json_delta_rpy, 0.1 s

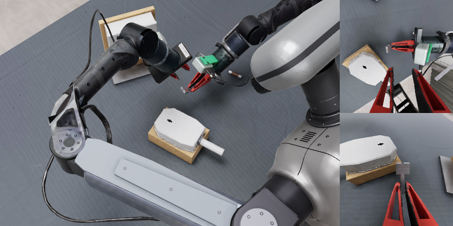R 417 -38 94, 17 80 -57, 99 -15 8, 6. L 414 10 223, -10 -49 -87, -24 -83 50, 30. Camera -28 461 1132, 36 -33 -87, -68 -73 0

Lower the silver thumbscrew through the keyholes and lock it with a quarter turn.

{"right": {"position": {"x": -3.6, "y": 2.7, "z": 10.0}, "rotation": {"roll": 2.2, "pitch": -0.2, "yaw": -1.2}, "grip": 0.00}}
